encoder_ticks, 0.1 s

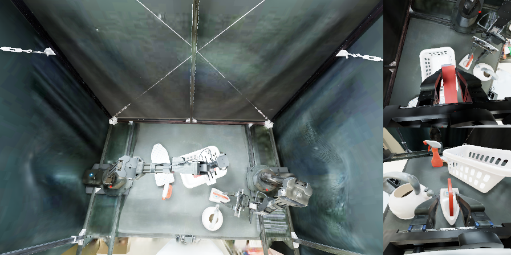R joints 66 14 66 -93 73 171, -108 -198 62, 27 92 -29, 96 -29 -2, 39. L joints -2 31 -49 13 81 -19, 22 -112 269, 20 -46 -86, -95 -31 -5, 31. Camera -174 11 1146, 44 -1 -90, 2 -100 2
2803,2207,2802,984,2876,3998,39,2027,2397,1492,2192,2966,1827,31

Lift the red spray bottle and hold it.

2804,2213,2807,981,2879,3998,39,2098,2489,1414,2111,2951,1870,27
